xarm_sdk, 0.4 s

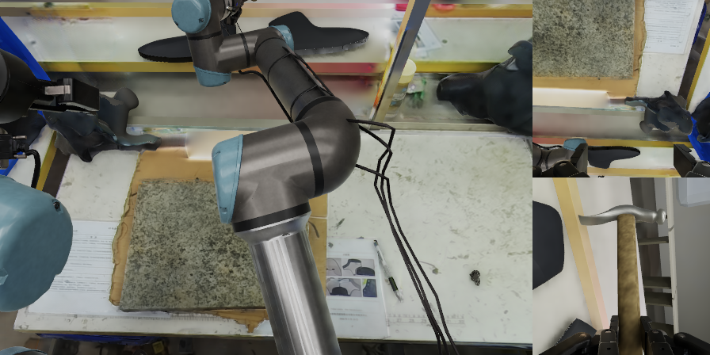R 956 59 224, 85 -31 -43, 40 -16 90, 25. L 375 285 443, 51 -2 -86, 0 100 -2, 87. Camera 10 8 859, 52 -1 -85, -1 -100 0
right.set_servo_cartesian([956.5, 59.5, 223.7, 115.4, -1.1, 69.7])
right.set_gripper_position(242)
left.set_servo_cartesian([375.0, 284.8, 442.7, -178.4, 30.9, -179.0])
left.set_gripper_position(848)

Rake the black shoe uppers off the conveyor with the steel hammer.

right.set_servo_cartesian([962.0, 62.0, 222.7, 114.7, -1.2, 70.6])
right.set_gripper_position(2)
